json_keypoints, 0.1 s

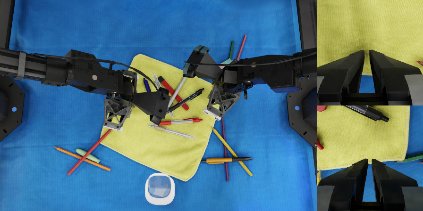R 29 -166 45, 0 7 -100, 87 -49 -3, 4. L 6 88 27, -2 0 -100, -97 26 2, 5. Camera -162 4 791, 22 -1 -98, 1 -100 2
{"right": {"points": [28.4, -174.6, 164.6, 18.6, -160.3, 45.2, 39.2, -171.8, 44.5]}, "left": {"points": [8.5, 88.7, 147.0, -6.2, 91.6, 27.3, 17.6, 85.1, 26.8]}}

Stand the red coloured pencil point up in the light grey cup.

{"right": {"points": [31.7, -163.8, 144.6, 21.3, -156.7, 24.7, 41.7, -168.4, 24.5]}, "left": {"points": [12.2, 93.4, 139.8, -0.8, 98.1, 20.0, 22.4, 91.9, 19.6]}}
